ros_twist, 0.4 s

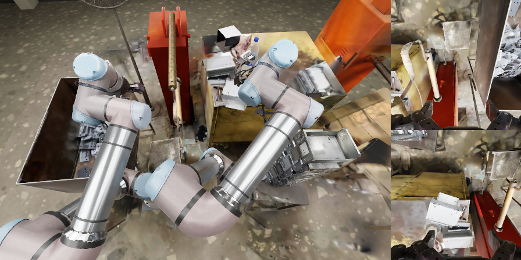R 378 -270 437, 50 -1 -86, -2 100 -2, 88. L 372 265 428, 50 -2 -87, 2 100 -1, 88. Camera -181 8 1013, 50 -3 -87, -7 -100 0

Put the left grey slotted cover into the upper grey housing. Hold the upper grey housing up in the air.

right_twist: {linear: {x: 0.082, y: 0.007, z: -0.053}, angular: {x: 0.11, y: -0.19, z: -0.19}}
right_gripper: {position: 0.074}
left_twist: {linear: {x: 0.054, y: 0.143, z: -0.001}, angular: {x: 0.05, y: 0.00, z: -0.31}}
left_gripper: {position: 0.088}
